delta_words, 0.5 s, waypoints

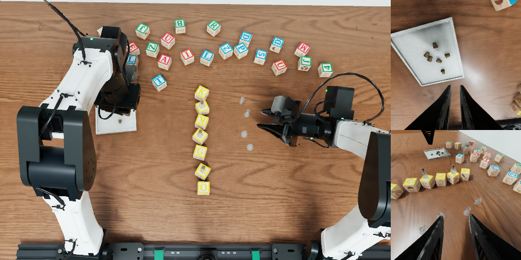R 190 805 320, -85 43 32, 33 -5 94, 38. L -169 806 340, 5 99 -9, 99 -6 -13, 16. Camera 877, 2 94 34, 100 -2 0

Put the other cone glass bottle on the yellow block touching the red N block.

R left 4 down 37 away 33 tipnear 3 cw 5 tipleft 1 open 1 L left 26 down 34 away 6 tipnear 8 ccw 12 tipleft 4 open 1
